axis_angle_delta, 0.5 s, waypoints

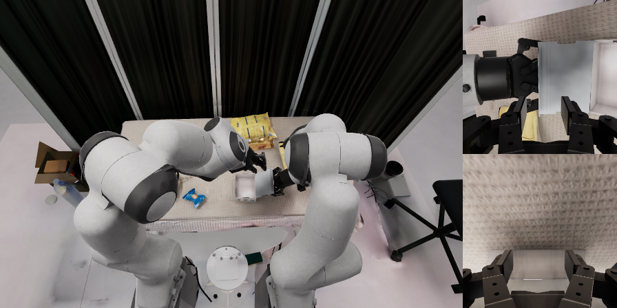R 394 -161 41, -3 67 -74, -100 -4 1, 52. L 397 -111 191, 1 -57 -82, -2 82 -57, 36. Camera -170 -10 1108, 57 2 -82, 6 -100 2

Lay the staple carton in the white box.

right position: 0.0 0.0 -0.1; rotation: -0.87 -0.49 -0.07 0.2
left position: 3.6 5.1 -0.9; rotation: -0.60 -0.49 0.63 0.2; gripper: 3.6
